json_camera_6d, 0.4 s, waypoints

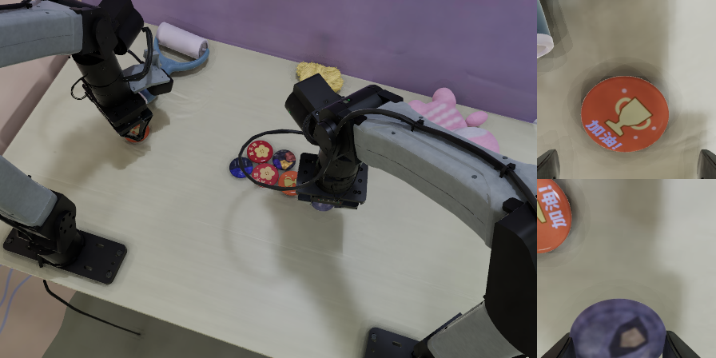R 91 33 700, -4 42 91, 99 15 -3, 43. L -261 -105 788, -2 43 90, 65 69 -31, 68. Camera 711, 2 -44 -90
{"right": {"position": [0.091, 0.033, 0.700], "rotation": [0.151, -0.897, 0.416, 0.988, 0.154, -0.028], "gripper": 0.043}, "left": {"position": [-0.261, -0.105, 0.788], "rotation": [0.757, -0.584, 0.293, 0.653, 0.690, -0.313], "gripper": 0.068}}

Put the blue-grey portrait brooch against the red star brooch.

{"right": {"position": [0.001, 0.016, 0.723], "rotation": [0.239, -0.881, 0.407, 0.970, 0.240, -0.051], "gripper": 0.039}, "left": {"position": [-0.260, -0.105, 0.789], "rotation": [0.774, -0.565, 0.285, 0.633, 0.705, -0.321], "gripper": 0.068}}
